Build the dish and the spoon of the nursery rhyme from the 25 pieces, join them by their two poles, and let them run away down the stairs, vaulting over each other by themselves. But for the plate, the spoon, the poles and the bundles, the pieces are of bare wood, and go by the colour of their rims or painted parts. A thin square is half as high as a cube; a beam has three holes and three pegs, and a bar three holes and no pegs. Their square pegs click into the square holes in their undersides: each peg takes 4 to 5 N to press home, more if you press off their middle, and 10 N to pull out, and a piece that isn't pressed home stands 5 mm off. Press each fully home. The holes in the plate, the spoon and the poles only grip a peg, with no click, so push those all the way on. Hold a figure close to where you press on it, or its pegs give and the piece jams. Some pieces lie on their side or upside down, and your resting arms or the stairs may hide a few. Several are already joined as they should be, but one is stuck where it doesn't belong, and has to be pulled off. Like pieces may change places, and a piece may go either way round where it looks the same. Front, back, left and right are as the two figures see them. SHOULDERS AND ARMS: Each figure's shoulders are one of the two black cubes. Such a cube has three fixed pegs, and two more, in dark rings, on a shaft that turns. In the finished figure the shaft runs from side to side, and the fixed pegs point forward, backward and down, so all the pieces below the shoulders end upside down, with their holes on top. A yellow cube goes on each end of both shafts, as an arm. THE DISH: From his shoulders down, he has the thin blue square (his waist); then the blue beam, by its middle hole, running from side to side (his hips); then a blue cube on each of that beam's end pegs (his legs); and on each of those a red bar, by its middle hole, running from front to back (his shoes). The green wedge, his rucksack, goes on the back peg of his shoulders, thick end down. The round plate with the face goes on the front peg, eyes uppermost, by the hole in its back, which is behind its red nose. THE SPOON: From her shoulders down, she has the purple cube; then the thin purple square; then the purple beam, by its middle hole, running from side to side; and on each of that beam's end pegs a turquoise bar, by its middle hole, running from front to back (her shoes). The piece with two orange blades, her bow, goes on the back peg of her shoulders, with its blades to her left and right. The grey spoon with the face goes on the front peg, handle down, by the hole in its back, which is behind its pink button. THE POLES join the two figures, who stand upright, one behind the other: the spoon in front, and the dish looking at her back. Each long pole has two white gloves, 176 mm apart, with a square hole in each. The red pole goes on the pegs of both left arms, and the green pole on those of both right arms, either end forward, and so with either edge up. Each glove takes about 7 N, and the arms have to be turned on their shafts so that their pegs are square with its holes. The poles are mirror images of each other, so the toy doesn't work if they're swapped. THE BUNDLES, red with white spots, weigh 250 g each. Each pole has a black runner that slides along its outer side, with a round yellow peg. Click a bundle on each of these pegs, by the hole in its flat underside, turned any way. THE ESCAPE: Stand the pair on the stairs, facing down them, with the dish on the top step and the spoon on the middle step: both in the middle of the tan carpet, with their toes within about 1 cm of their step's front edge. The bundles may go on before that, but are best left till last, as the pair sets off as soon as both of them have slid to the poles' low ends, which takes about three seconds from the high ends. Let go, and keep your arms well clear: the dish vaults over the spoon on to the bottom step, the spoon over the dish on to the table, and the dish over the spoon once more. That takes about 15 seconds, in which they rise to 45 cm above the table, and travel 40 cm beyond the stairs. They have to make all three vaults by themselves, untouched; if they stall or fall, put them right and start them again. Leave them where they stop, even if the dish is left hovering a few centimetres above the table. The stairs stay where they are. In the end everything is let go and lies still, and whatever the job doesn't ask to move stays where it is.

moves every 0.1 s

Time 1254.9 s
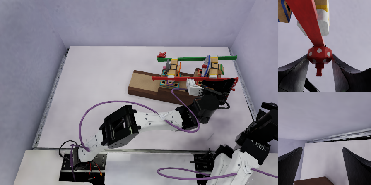C559 R633657318587526543506579439078 L588638345555495584481402506042

R510527486488509502500
R509527487488508502500
R509527487488508502500
R509526487488507502500
R507525490489506503500
